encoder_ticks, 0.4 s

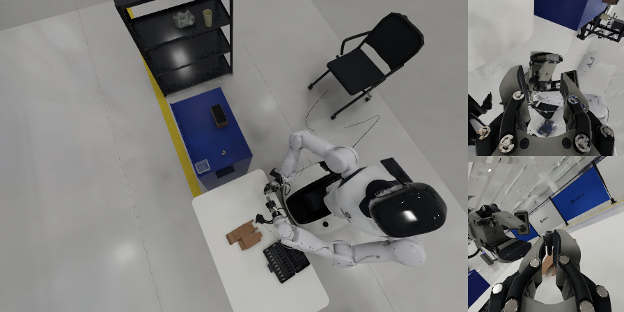R joints -62 -33 8 -86 -11 -12 -86, 370 -300 184, 92 14 37, 34 -76 -56, 10. L joints 30 -99 -36 -58 -11 32 -55, 383 -249 208, -15 -83 -54, 9 -55 83, 42. Camera 641 -246 1531, -15 -27 -95, -88 48 0
1343,1675,2139,1066,1921,1909,1071,10,2387,921,1641,1387,1926,2408,1425,42

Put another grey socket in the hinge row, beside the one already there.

1270,1651,2238,1071,1877,1918,1097,0,2392,909,1640,1405,1926,2398,1434,43
